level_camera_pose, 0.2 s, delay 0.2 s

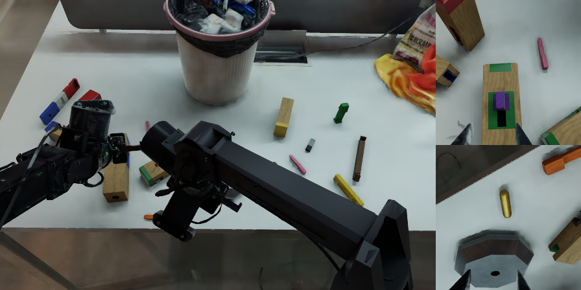R -25 606 318, 1 96 28, -85 -14 51, 32. L -231 596 422, -10 71 70, 99 1 14, 30. Camera 716, 2 81 58, 100 -2 0
R494651329501596528415486551032 L442649356490571570599501514030

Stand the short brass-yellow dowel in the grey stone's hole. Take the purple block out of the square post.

R490656327506597525409495541032 L442649356490571569599501514029
